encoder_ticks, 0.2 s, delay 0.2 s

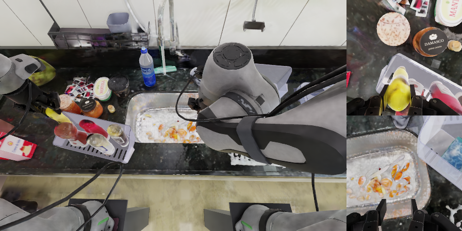R joints 16 -12 13 -157 -10 154 47, 390 -113 310, 21 -3 -98, -17 -99 -1, 44. L joints -21 -27 45 -154 25 132 -13, 362 461 343, 2 0 -100, 28 -96 1, 36. Camera 74 -3 863, 47 2 -88, 2 -100 -1
2230,1909,2198,265,1933,3799,2584,44,1812,1744,2560,299,2332,3548,1897,36

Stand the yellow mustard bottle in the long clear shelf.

2230,1909,2198,265,1933,3799,2584,44,1772,1830,2616,284,2313,3638,1925,0
